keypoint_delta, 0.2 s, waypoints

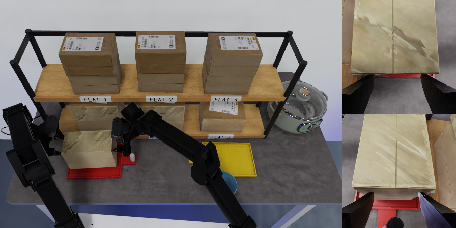R -201 950 582, -66 75 3, -6 -9 99, 65. L -413 950 561, 48 87 11, 7 9 -99, 65. Camera 1084, 2 79 61, 100 -2 0

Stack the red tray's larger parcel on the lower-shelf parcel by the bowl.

R487491490490486487480484495 L514495501528484501524482509
